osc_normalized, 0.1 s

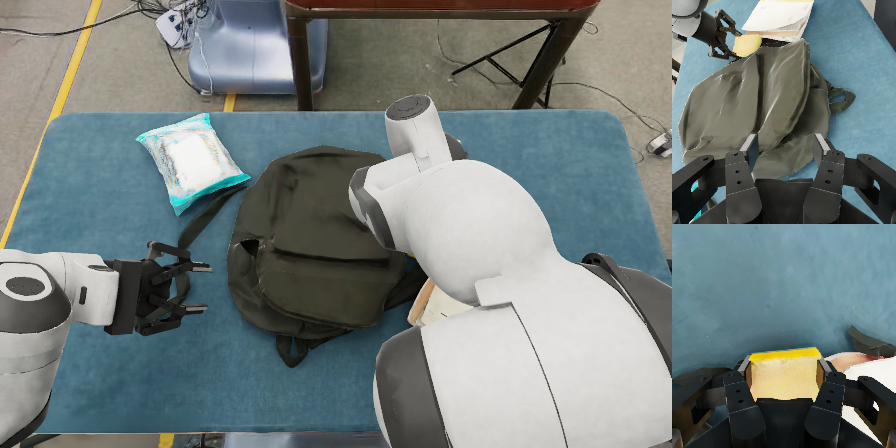R 565 -228 28, -21 -32 -93, -51 -78 38, 55. L 392 209 192, 17 -65 -74, -93 14 -34, 51. Camera 221 -17 851, 39 1 -92, -1 -100 -1

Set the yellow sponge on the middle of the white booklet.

[-0.005, 0.007, 0.155, 0.013, -0.008, 0.001, 0.41, 0.000, 0.000, 0.000, 0.000, 0.000, 0.000, -0.21]
